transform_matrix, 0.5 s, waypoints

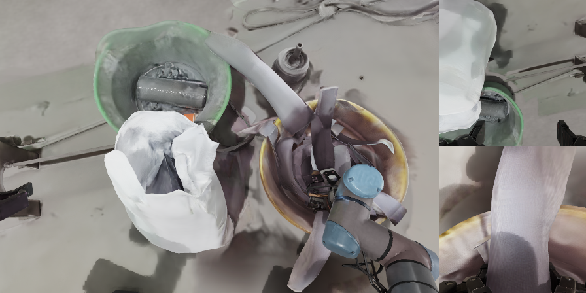R 377 -371 237, -21 -9 -97, 23 96 -14, 70. L 376 371 615, 46 3 -89, -2 100 3, 88. Camera 355 -53 1120, 24 4 -97, 7 -100 -3
right matrix: -0.949 0.232 -0.212 0.377 0.255 0.963 -0.090 -0.371 0.183 -0.140 -0.973 0.237; gripper: 0.070
left matrix: -0.889 -0.018 0.458 0.376 -0.004 0.999 0.032 0.371 -0.458 0.027 -0.888 0.615; gripper: 0.088

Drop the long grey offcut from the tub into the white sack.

right matrix: -0.962 0.215 -0.171 0.385 0.233 0.968 -0.091 -0.359 0.146 -0.127 -0.981 0.321; gripper: 0.030
